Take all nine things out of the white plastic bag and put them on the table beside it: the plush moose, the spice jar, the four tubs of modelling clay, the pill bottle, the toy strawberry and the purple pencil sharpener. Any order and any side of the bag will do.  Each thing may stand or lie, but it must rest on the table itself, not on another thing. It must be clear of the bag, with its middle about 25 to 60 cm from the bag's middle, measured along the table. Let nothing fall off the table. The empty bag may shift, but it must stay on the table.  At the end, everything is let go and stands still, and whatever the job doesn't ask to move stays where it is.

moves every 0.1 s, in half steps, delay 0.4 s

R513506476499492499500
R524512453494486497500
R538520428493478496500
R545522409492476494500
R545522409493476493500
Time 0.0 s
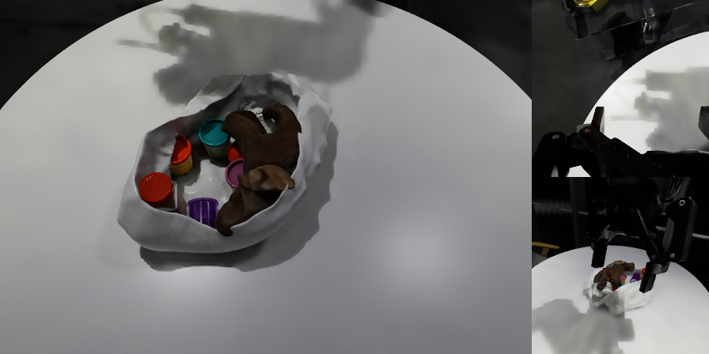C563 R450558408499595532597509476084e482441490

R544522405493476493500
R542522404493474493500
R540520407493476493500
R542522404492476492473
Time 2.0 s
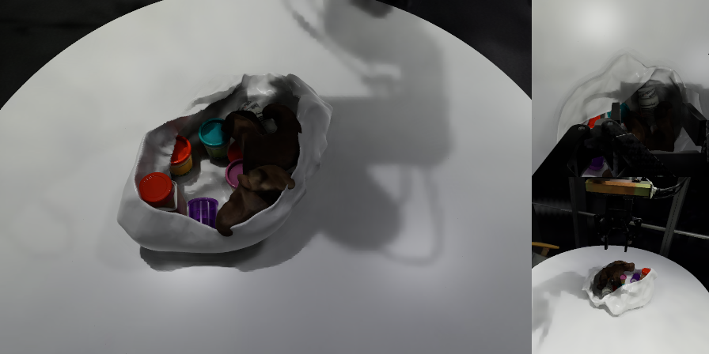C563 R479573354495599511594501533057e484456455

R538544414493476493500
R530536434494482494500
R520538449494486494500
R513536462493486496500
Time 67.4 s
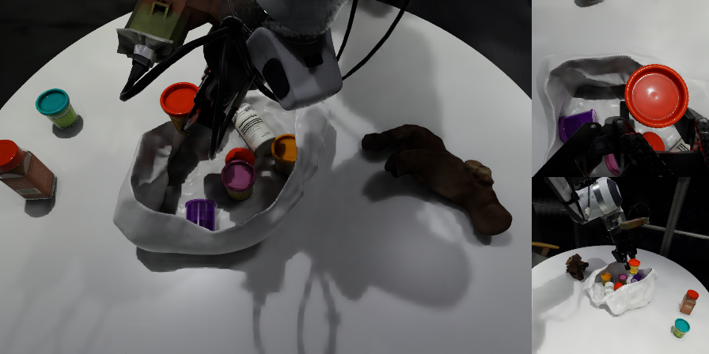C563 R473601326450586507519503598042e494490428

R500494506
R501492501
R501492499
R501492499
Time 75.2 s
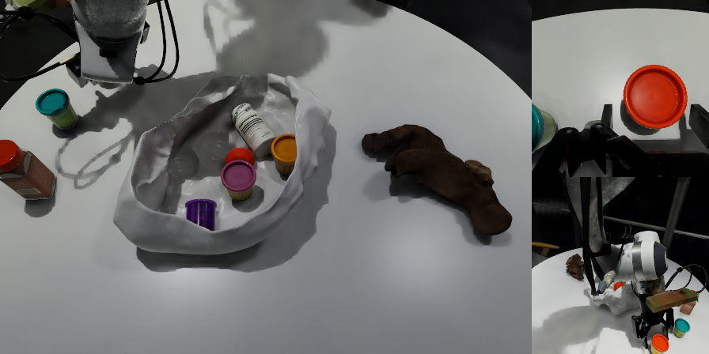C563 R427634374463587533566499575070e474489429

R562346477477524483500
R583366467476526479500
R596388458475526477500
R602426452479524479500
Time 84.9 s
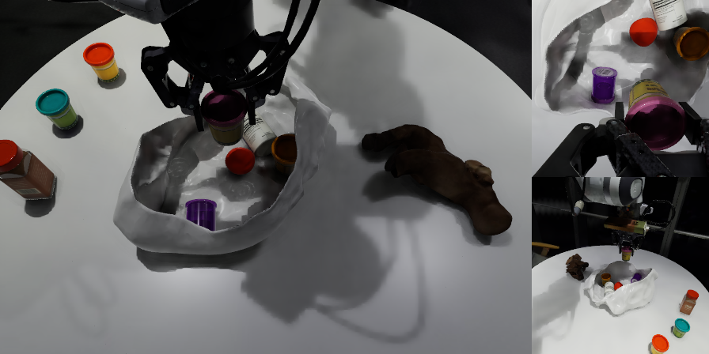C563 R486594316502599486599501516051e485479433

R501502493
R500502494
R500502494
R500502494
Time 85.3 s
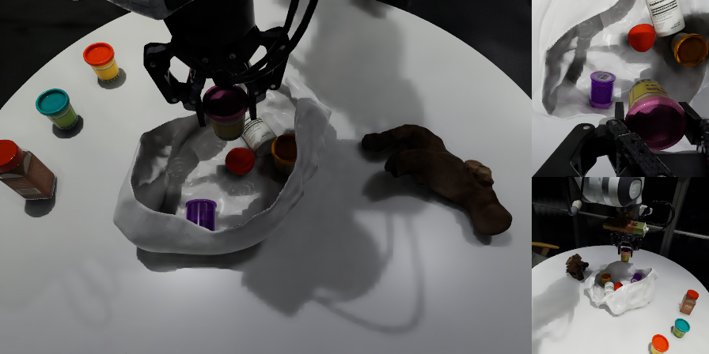C563 R486594318502599487599500517051e484478434

R500502494
R500502494
R500502494
R492502520500494500490
R484502544500486500490
R477502574500478500490
R475498599501476499490
R473490615501474499490
R475484622501472499490
R476482626501472501490
R479482629501472501490
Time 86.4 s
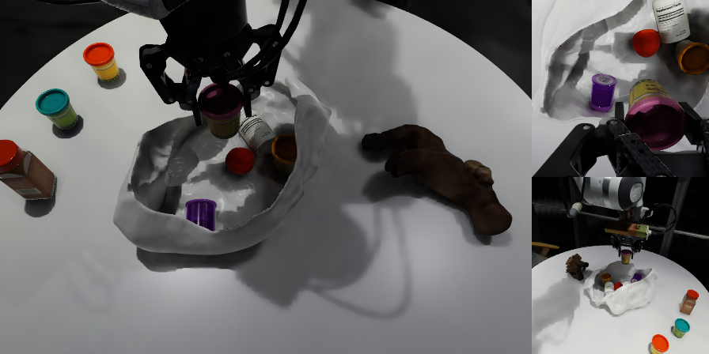C563 R484596321503599486597500524051e482476435

R479482629500472500490
R479484629501474499490
R477484627501474499490
R477484624501474499490
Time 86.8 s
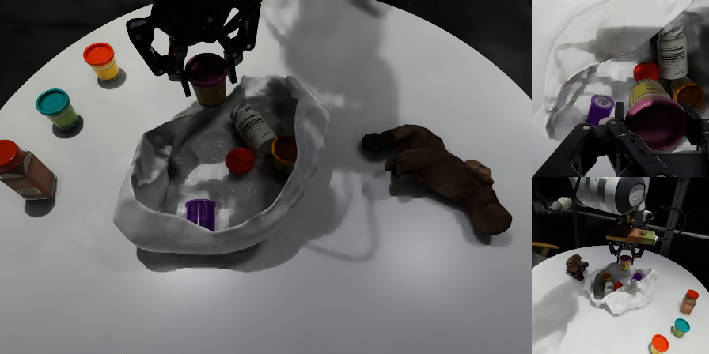C563 R479596334505599487593500537051e478469441

R479484623500474497490
R479484623499474499490
R477486622499476499490
R477486622499476499490
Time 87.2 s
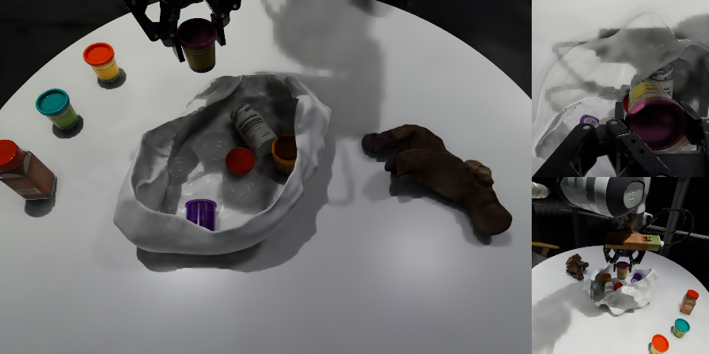C563 R475596348506599489586501551051e476461449

R479492620499476499490
R477494619499476499490
R477504616500476500490
R477512613500476500490
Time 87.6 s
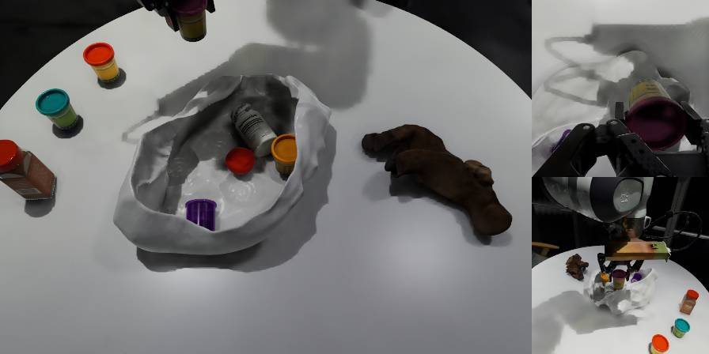C563 R471596362508599490578500563051e474456457

R479524606500476500490
R479536600499476499490
R482548589499476499490
R483560579497476500490
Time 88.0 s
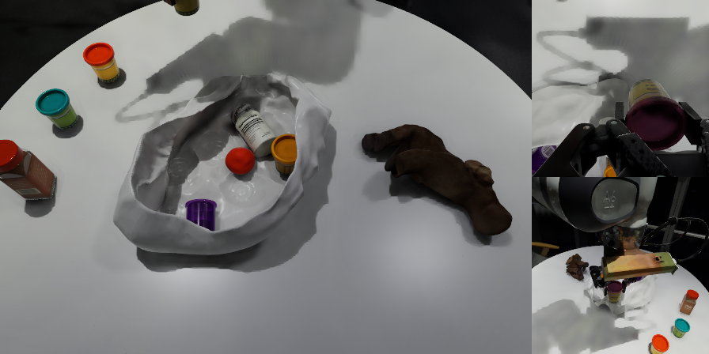C563 R468598377510599491568500573051e473452463

R487572564497476500490
R492584551499476499490
R496592538501476499490
R496592527501478499490
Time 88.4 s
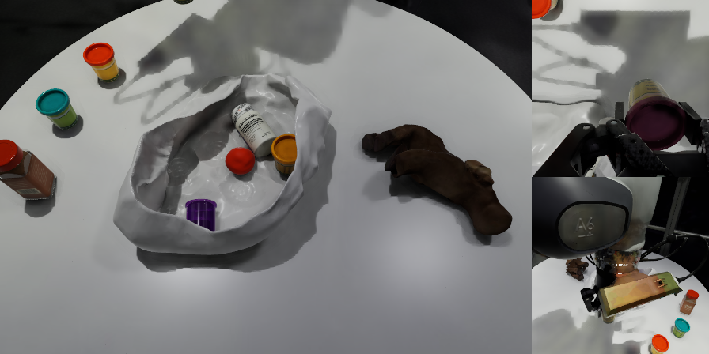C563 R464604389511599493557500582051e471451465

R493574518500482500490
R490564510500486500490
R487554501500490500490
R486548500501492501490
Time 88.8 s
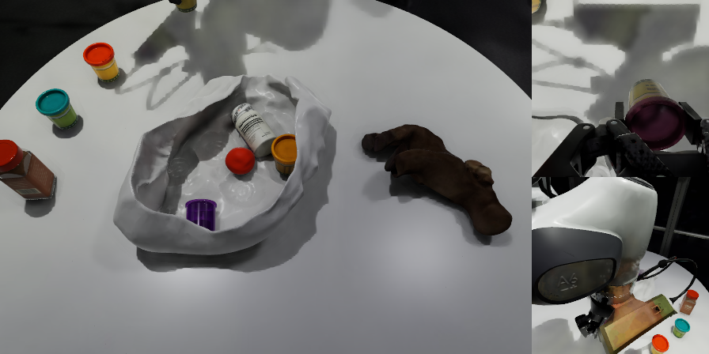C563 R464615396512599494545500589051e466455460

R486544500501492501490
R487536501501494501490
R490532501
R490528501
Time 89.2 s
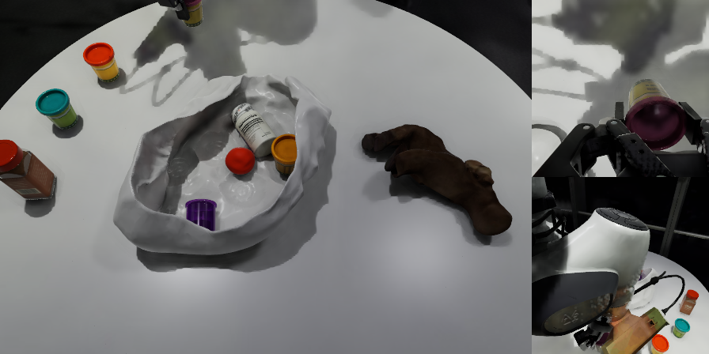C563 R464624398514599495538500593051e461461454

R489526503
R489526503
R489526503
R490520504
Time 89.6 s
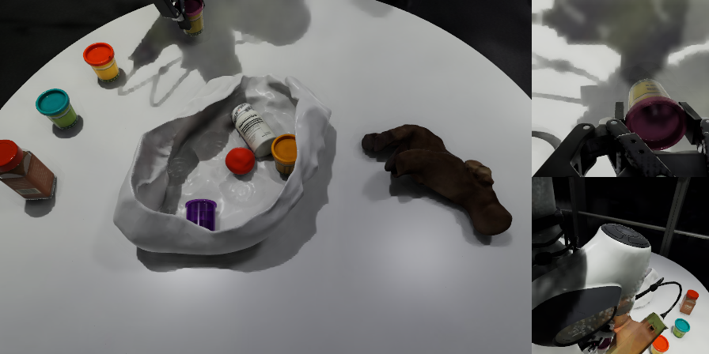C563 R464628398514599495535499594051e458465451

R490514504
R490510504
R490506504
R490506504
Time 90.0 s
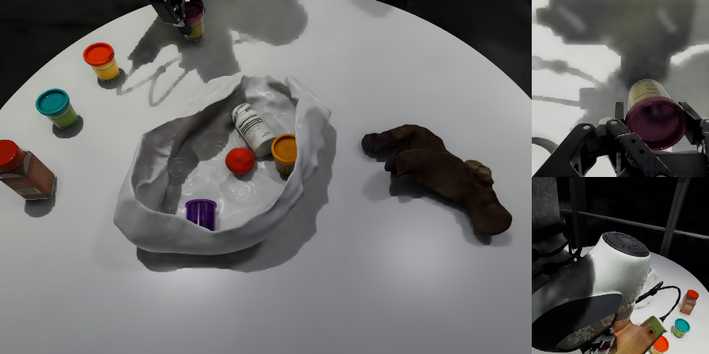C563 R464631398515599495535500594051e457468450

R492504503
R494502503
hold
hold
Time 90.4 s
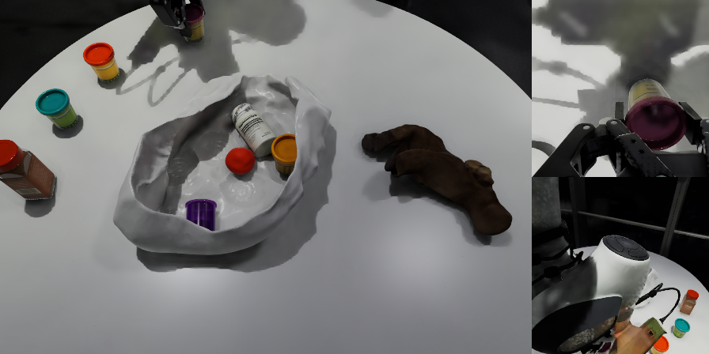C563 R463632398514599495535499594051e457468449

hold
hold
hold
R503500500500502500522
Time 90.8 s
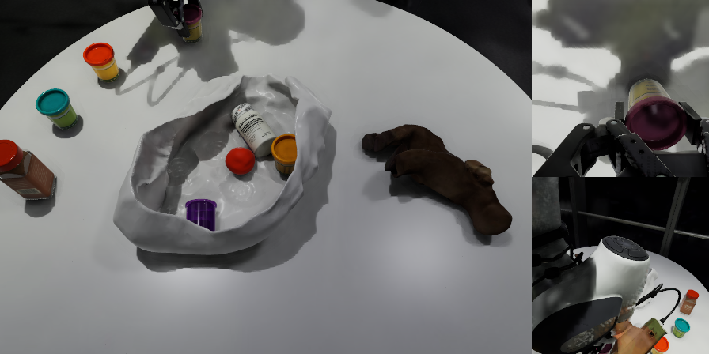C563 R462633398513599496534500594051e458469448

R503500500500502500522
R503500500500502500522
R501500501500502500515
R501500501500500500507
hold
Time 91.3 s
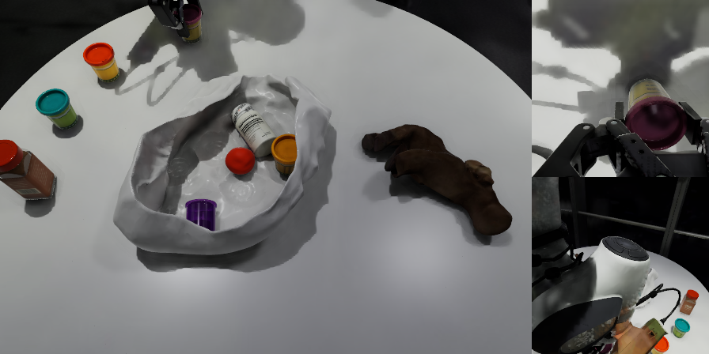C563 R462633398513599496534500594053e458469448

hold
hold
hold
hold
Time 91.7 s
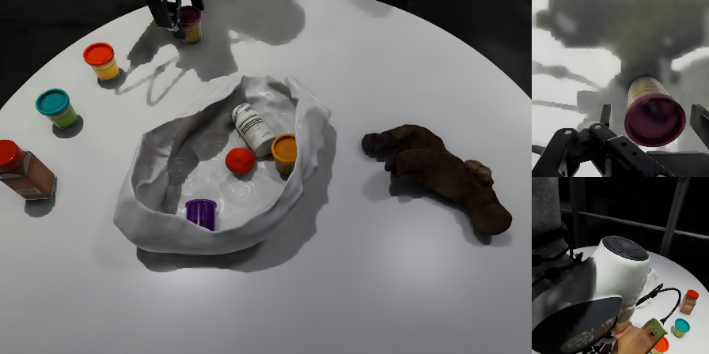C563 R462633398513599496535500594072e458468449

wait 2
R499472507
R496446513
R496406510497510500500
R497370508497518500500
R503352494497528500500
R506346480497536500500
R514370463499536501500
R520396452497534500500
R521424451497532500500
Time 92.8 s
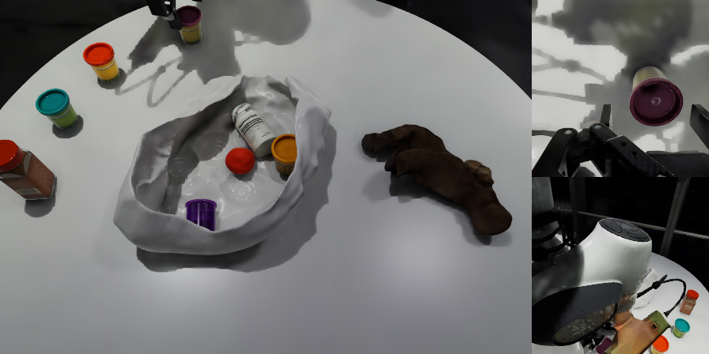C563 R462624396512599492539503592072e460463454

R523450438499530499493
R523466424500530497493
R518476419500528497495
R516484411499528499500
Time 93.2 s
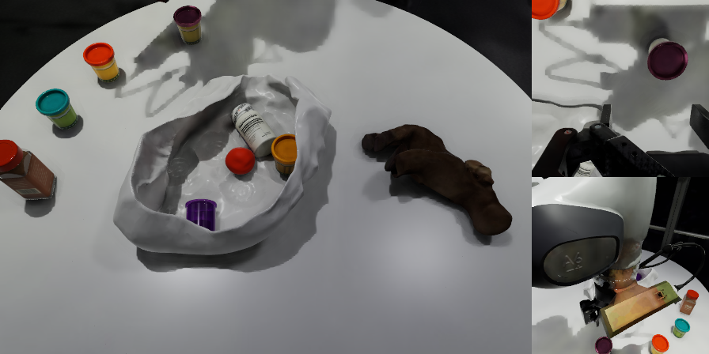C563 R463606388509599486554507584072e468453464

R514496407499530499500
R514504409501528499500
R514508407501528499500
R513508402500528500500
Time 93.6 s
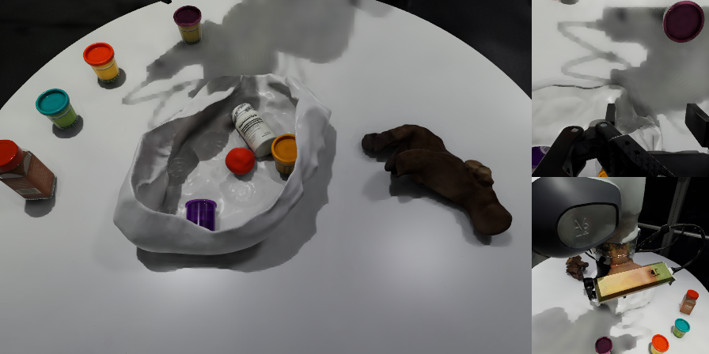C563 R467600378506598482566510575065e473452463

R511508404500528500500
R513508402500528500500
R513508400500528500500
R511508404500528500500
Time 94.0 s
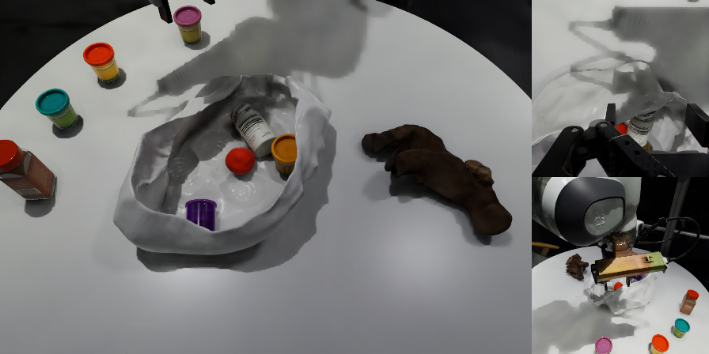C563 R470599365503598478576512564065e475455457

R511508401501528501500
R510508400501528501500
R510508402501528501500
R510508400500528503500
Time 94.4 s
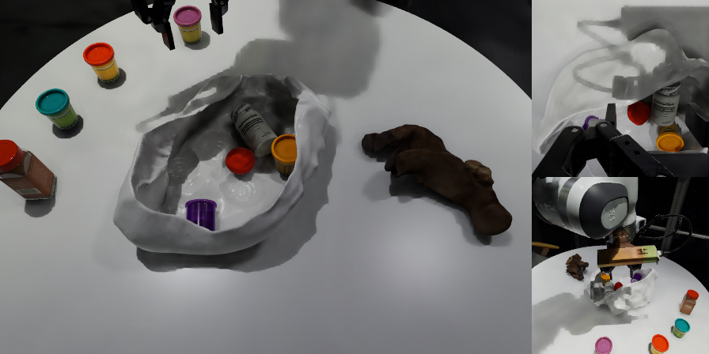C563 R473599351500597475584513552065e479459451

R510510397500528503500
R508510401500528503500
R507518400500528503500
R504524402500528503500
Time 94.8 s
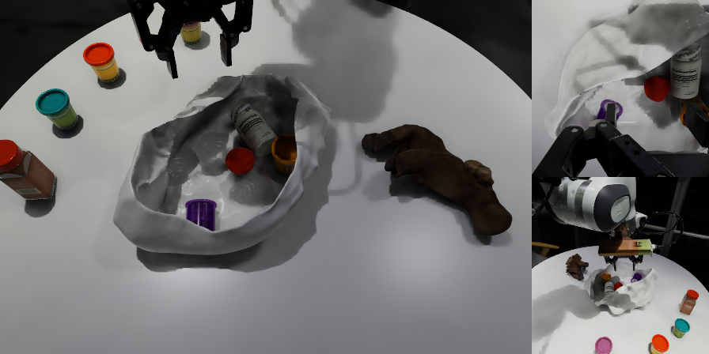C563 R476599338496596473591514539065e484465444

R503530407500528503500
R499526428500520503500
R494534443501518501500
R490538459501516501500
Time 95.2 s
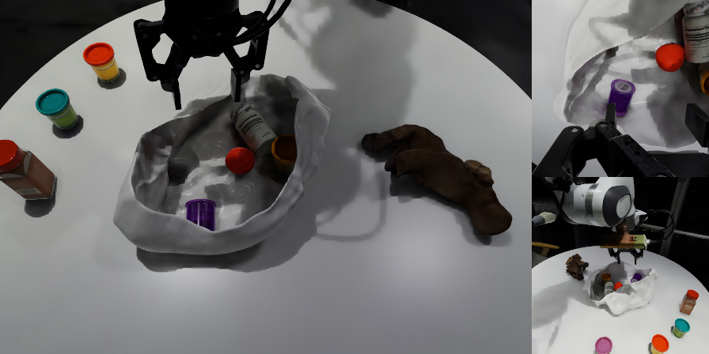C563 R479599325492596471595516526065e489472438

R487540467503514503500
R487538473504512501500
R490532476504512501500
R492526480503510500500
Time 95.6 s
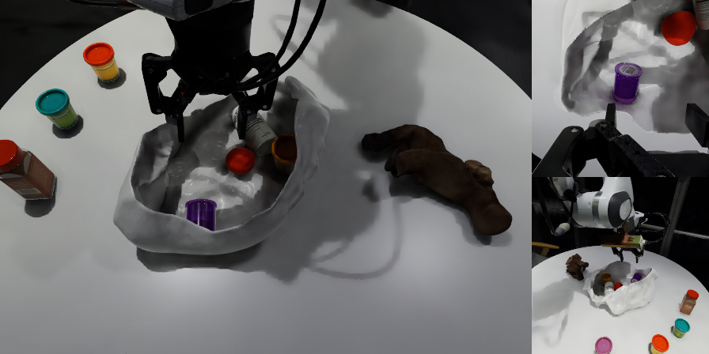C563 R480603315489595470597517515065e492480433

R493522482503510500500
R493522484503508500500
R493522484503508500500
R493520487503508500500
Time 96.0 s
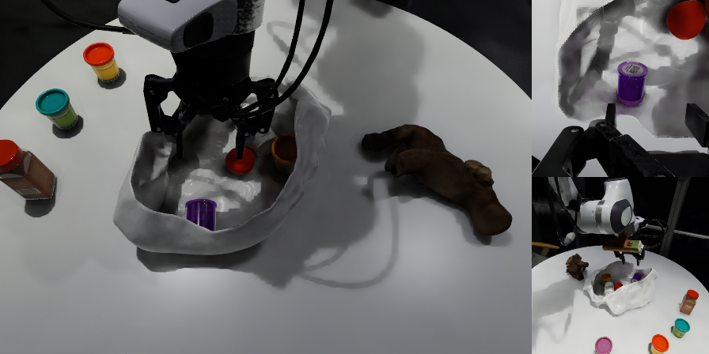C563 R479608312486594470598517510065e494485430

R493514490504506499500
R494510492504504499500
R494506494506504500500
R494504497506504500500
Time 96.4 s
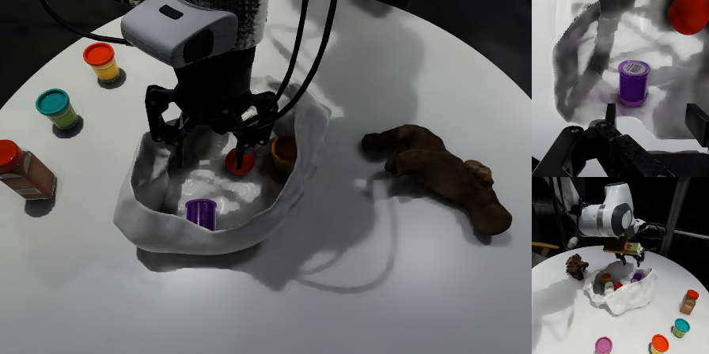C563 R479610310485594470598518507065e494488428

R494504500506504500500
R494506500506504500500
R497504500
R499504499
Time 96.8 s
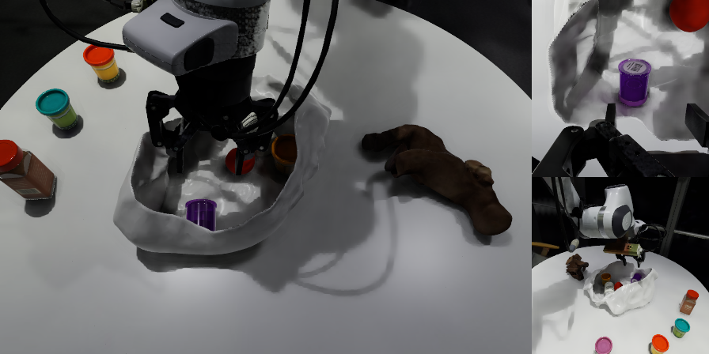C563 R479611309485594470598518506065e495490428

hold
hold
hold
hold
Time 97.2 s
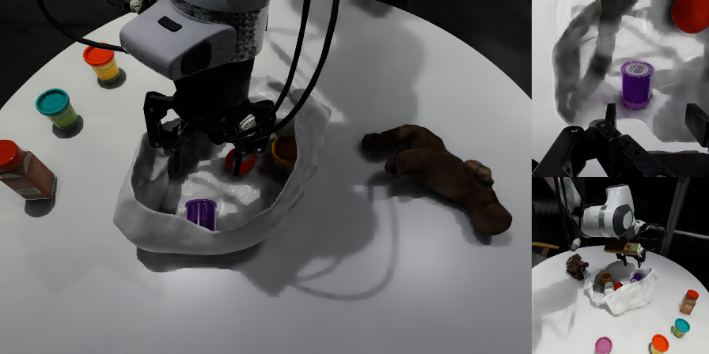C563 R478611309484595472598518504065e495491427

hold
hold
R494520494500496500500
R490540487
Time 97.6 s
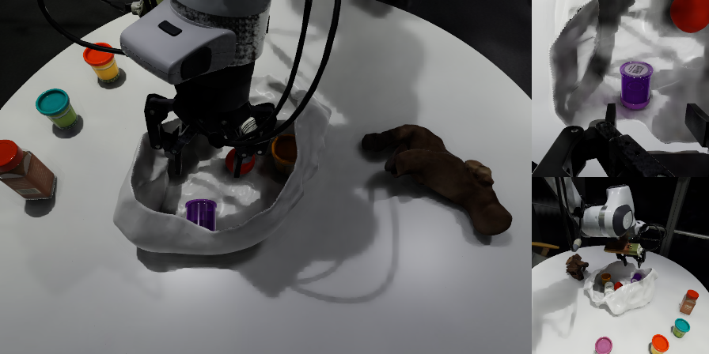C563 R478612309484595472598518504065e495492427

R486566477499492499500
R480582469499490499500
R479592465497492497500
R480594460496494496500
R486584460496496496500
R490572462494496494500
R496552465494496494500
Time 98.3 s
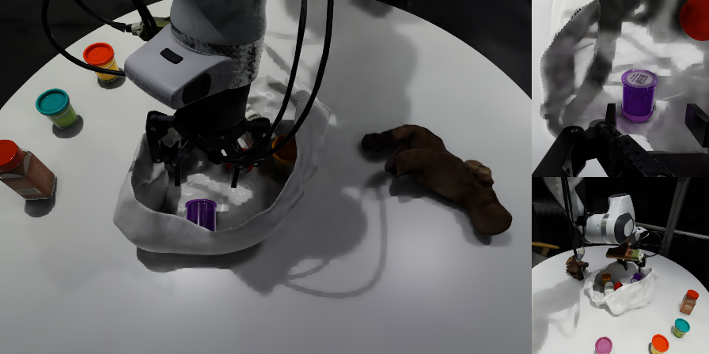C563 R476620308483595474598519506065e494498425

R497538469494496494500
R497524475496498496500
R497518480496498496500
R499512484
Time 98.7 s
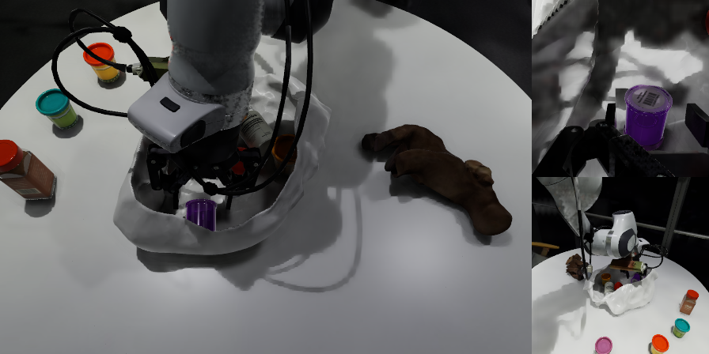C563 R474632306483595474598519507065e492510422

R499510487
R499506490499498496460
R497502492499498496460
R497502494499500496460
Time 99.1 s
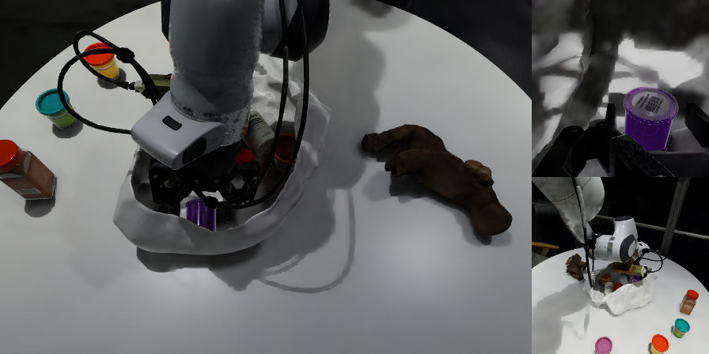C563 R473636303484595473598519508065e491516421

R496500496499500496460
R497502497499500496460
R497502497499498496460
R497502497500498497460
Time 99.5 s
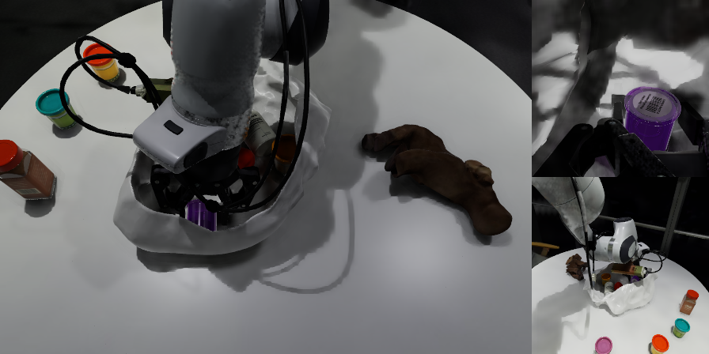C563 R474637303484595472598519508050e491517421

hold
hold
hold
hold
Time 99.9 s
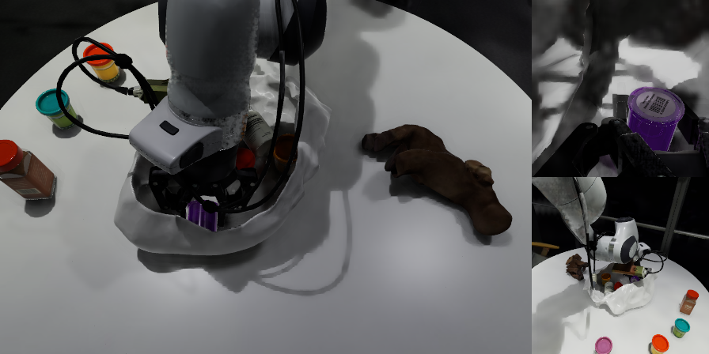C563 R473637302485595472598518508047e490517421

R508492511
R511484523
R518468541
R524454561
R525440571
R523430576
R514416568
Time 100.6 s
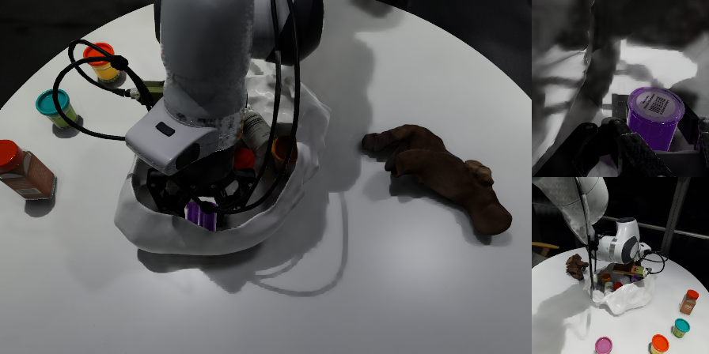C563 R473637302486595472598517508047e489517421

R506406559
R499396549
R494392545
R493392544
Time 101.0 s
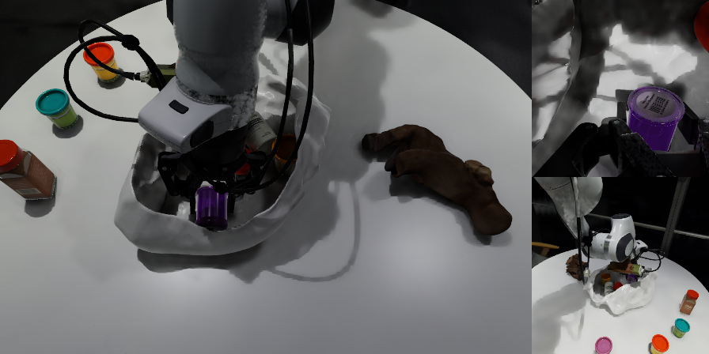C563 R478633307487595471598516510047e491508422

R493394547
R494396554504504504490
R496398561504504504490
R499408578504504504490
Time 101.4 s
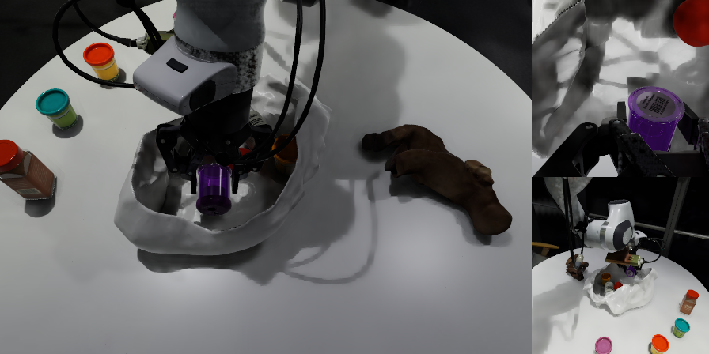C563 R479620309488595470598516509047e493497425

R501418592504502504490
R499442586504504504490
R497462571504504504490
R492476554503504503490
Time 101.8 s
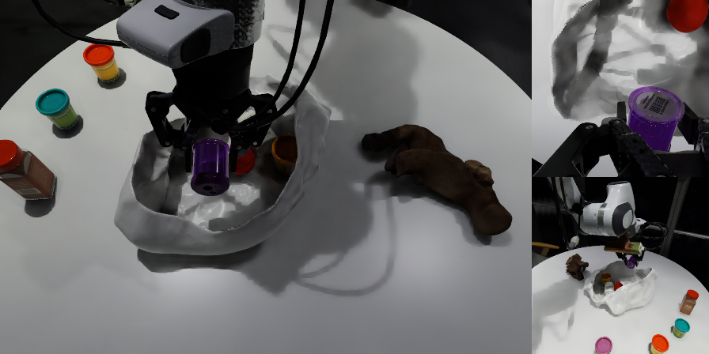C563 R480607310488594470598516509047e493487429

R490484541500506503490
R489486534500506503490
R490486530500506503490
R494486525
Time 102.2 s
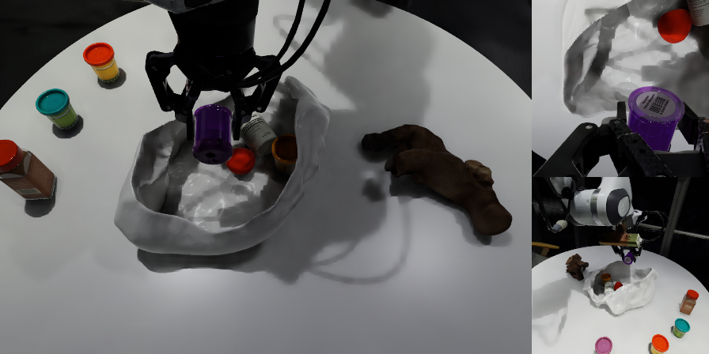C563 R481601317488595471598516511047e494478434

R497492523
R499500516
R499506510
R499508501
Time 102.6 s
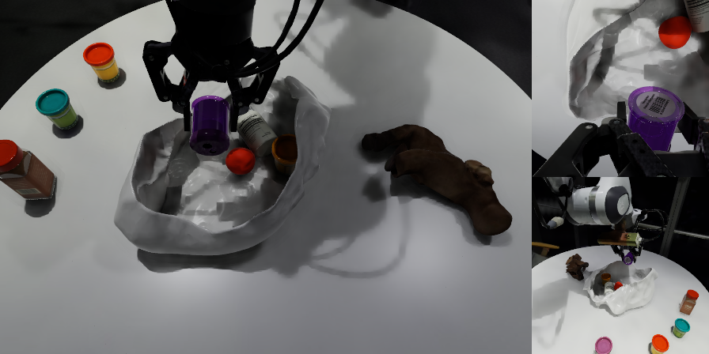C563 R480599319486595471598517509047e494476435

R499506496
R500504494
R499502493
R499502493
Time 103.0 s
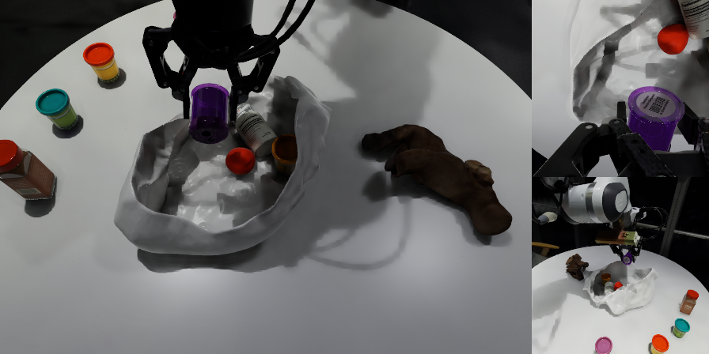C563 R480598322486595472598517508047e495474437

R499502493
R499502493
R499502493
R499502493
R499502493
R503502520499506501490
R506504545500514500490
R511504574500522500490
R518500598500526500490
R520494613501526499490
R520486622501528499490
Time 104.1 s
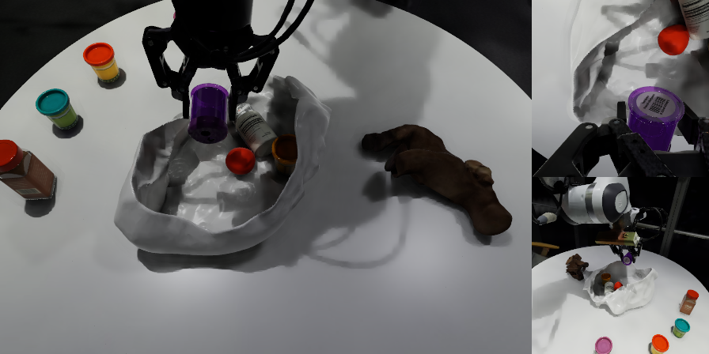C563 R479598322485595472598517506047e495474437

R518484626500528497490
R517484627500530497490
R518486629501530496490
R518488629501530496490
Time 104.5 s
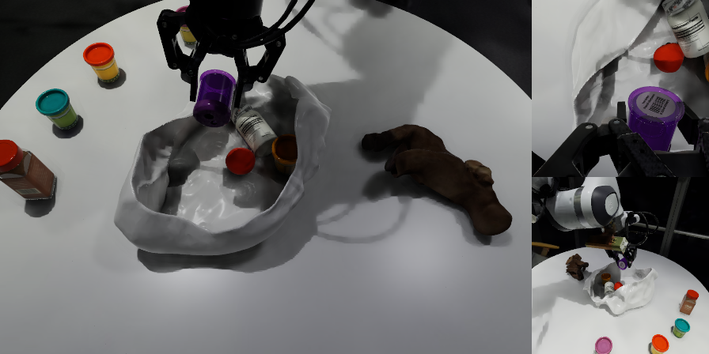C563 R481601331481594473598519495047e500471440

R518488626501528496490
R518490626501528496490
R518490626500528494490
R520490624500530494490
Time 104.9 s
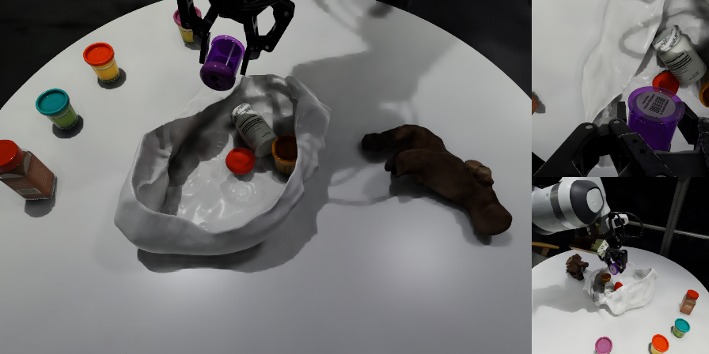C563 R483600345476594476596519481047e506465447

R520492624501530493490
R521494623501530493490
R521500623501528493490
R520506624503528494490
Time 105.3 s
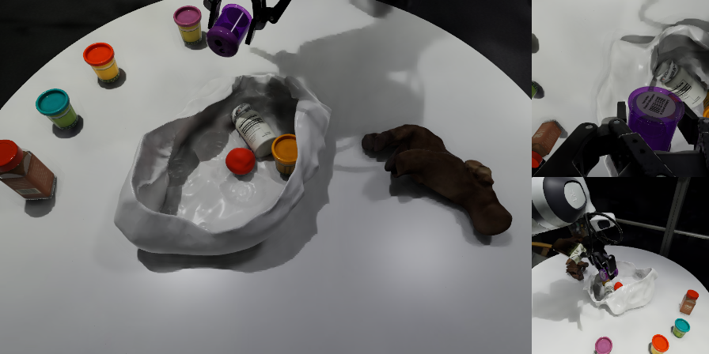C563 R485600359472594479592520467047e511460455

R521518623503528494490
R521526620501530493490
R518538612501530493490
R517546605501530493490
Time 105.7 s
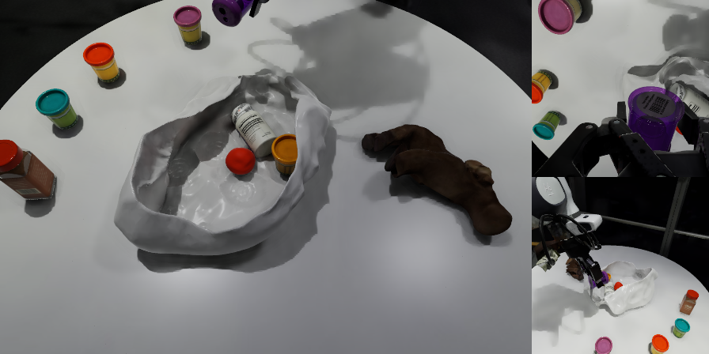C563 R487599373470594482587519454047e514456462

R513560592501530493490
R510570581501530496490
R508582568501530496490
R503592557501532499490
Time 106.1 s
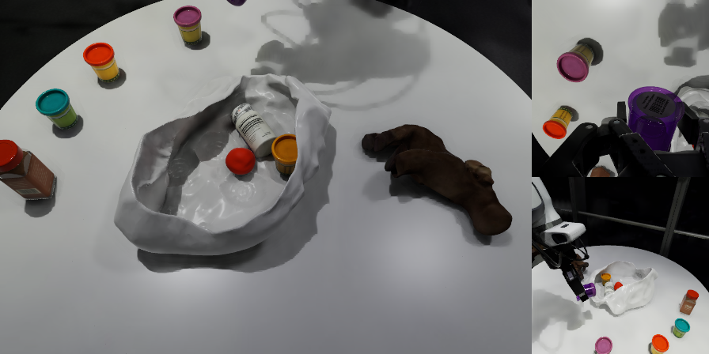C563 R489603387468594486580519443047e517455467

R497598542501532499490
R494594531501530499490
R496576518501524499490
R497564508501520499490
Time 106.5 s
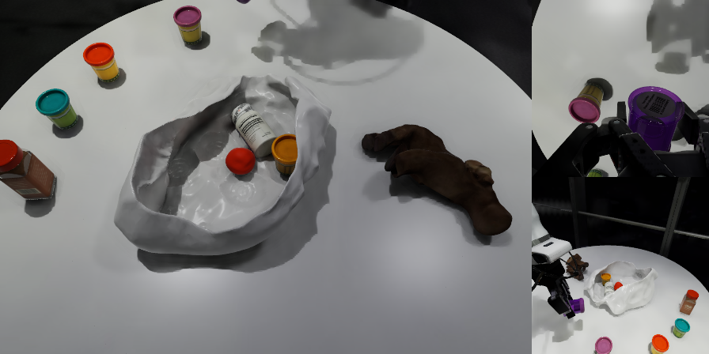C563 R492612397468594491572517432047e521458466

R499556504501516499490
R501550504500516497490
R500544506500514497490
R501536507501512496490
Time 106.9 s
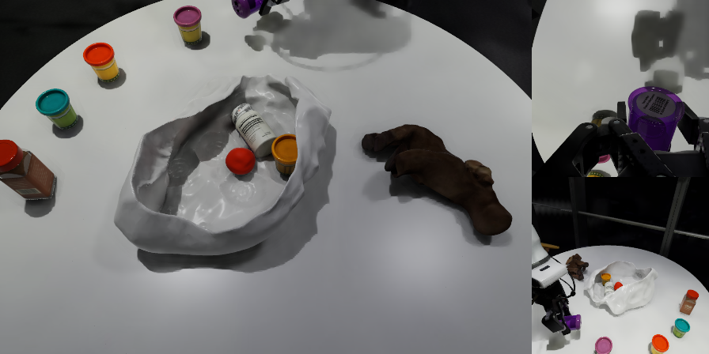C563 R491624402467594495563518424047e526466458

R501532507501508496490
R501528507501506496490
R501526507501506496490
R501526510503506497490
